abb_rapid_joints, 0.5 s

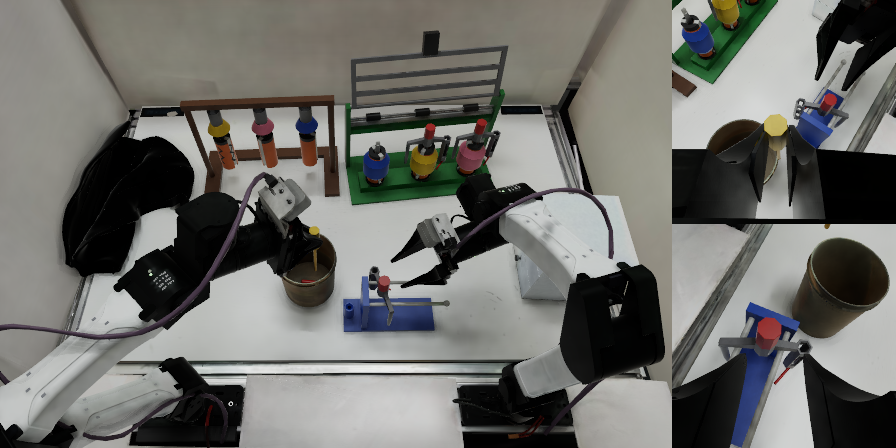R joints 16 85 59 -66 -73 -103, 197 -91 179, -26 92 -29, 93 32 20, 46. L joints -43 52 55 -22 13 2, 202 62 298, 52 -80 -30, -83 -55 3, 16. Camera -178 14 954, 52 1 -85, 0 -100 -2
T_ROB_R: MoveAbsJ [15.7,84.9,59.4,-66.0,-73.5,-103.2], vmax, fine, tool0;
T_ROB_R: g_MoveTo 46.2;
T_ROB_L: MoveAbsJ [-43.3,51.6,55.3,-21.7,13.3,2.2], vmax, fine, tool0;
T_ROB_L: g_MoveTo 15.9;

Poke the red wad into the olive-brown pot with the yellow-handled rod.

T_ROB_R: MoveAbsJ [13.6,86.5,62.7,-74.5,-72.9,-108.2], vmax, fine, tool0;
T_ROB_R: g_MoveTo 45.6;
T_ROB_L: MoveAbsJ [-58.0,49.2,42.2,-7.1,-6.2,-2.2], vmax, fine, tool0;
T_ROB_L: g_MoveTo 0.0;
